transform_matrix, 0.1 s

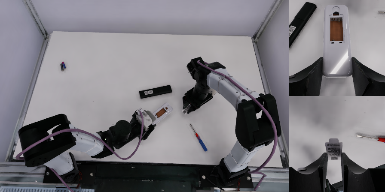R 270 -169 72, 2 1 -100, -80 -60 -2, 24. L 209 -8 69, 64 -72 -25, -76 -63 -13, 46. Camera -163 6 945, 49 1 -87, 2 -100 0
right matrix: 0.602 -0.798 0.018 0.270 -0.798 -0.602 0.015 -0.169 -0.001 -0.024 -1.000 0.072; gripper: 0.024
left matrix: 0.066 -0.764 0.641 0.209 -0.275 -0.632 -0.725 -0.008 0.959 -0.129 -0.252 0.069; gripper: 0.046

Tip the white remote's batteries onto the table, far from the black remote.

right matrix: 0.603 -0.798 0.018 0.270 -0.798 -0.603 0.016 -0.169 -0.002 -0.024 -1.000 0.072; gripper: 0.012
left matrix: 0.146 -0.816 0.560 0.177 -0.212 -0.579 -0.788 -0.026 0.966 -0.004 -0.257 0.042; gripper: 0.031
